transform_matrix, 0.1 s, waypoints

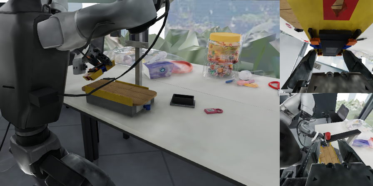R 248 -95 311, 15 92 -36, 99 -16 -2, 43. L 263 27 130, 73 -26 -64, 11 96 -27, 64. Camera -289 -607 359, 71 59 -38, 64 -77 0
right matrix: 0.073 0.986 0.147 0.248 0.351 -0.164 0.922 -0.095 0.934 -0.016 -0.358 0.311; gripper: 0.043
left matrix: -0.678 0.110 0.727 0.263 -0.124 0.957 -0.261 0.027 -0.725 -0.267 -0.635 0.130; gripper: 0.064

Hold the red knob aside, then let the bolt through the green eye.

right matrix: 0.068 0.986 0.153 0.250 0.357 -0.167 0.919 -0.094 0.932 -0.008 -0.363 0.311
left matrix: -0.512 0.383 0.769 0.260 -0.125 0.852 -0.508 0.024 -0.850 -0.356 -0.388 0.154; gripper: 0.023
